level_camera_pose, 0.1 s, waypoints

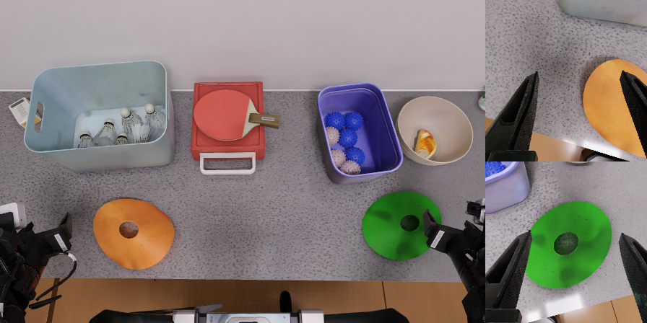R 409 664 127, 20 67 71, 96 0 -27, 74. L -393 663 122, -20 66 72, 96 0 27, 74. Camera 873, 0 93 36, 100 0 0
R602666282520567571596500473074 L402666281480566572596500527074

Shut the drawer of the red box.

done
